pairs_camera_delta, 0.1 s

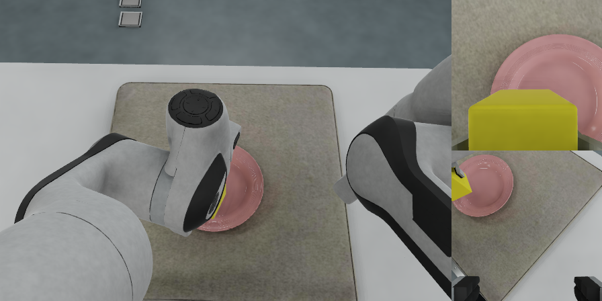R 229 29 677, -16 40 90, 75 -54 38, 78. L -37 78 778, 0 47 88, 42 -80 43, 49. Camera 868, 0 -47 -88

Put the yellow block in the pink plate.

R: position x=-9 y=+1 z=+23 rotation rx=+1.6 ry=-5.6 rz=-6.6 | L: position x=+9 y=-22 z=+15 rotation rx=+0.0 ry=-4.1 rz=-7.5 grip=-5
